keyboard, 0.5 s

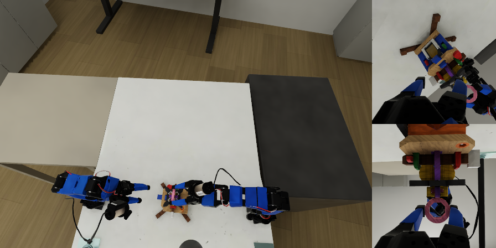R -19 653 98, -94 32 11, -12 -1 -99, 38. L -134 680 95, 72 68 -10, 56 -49 66, 45. Camera 824, 2 88 47, 100 -2 0

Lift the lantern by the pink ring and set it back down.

R> f1 x38
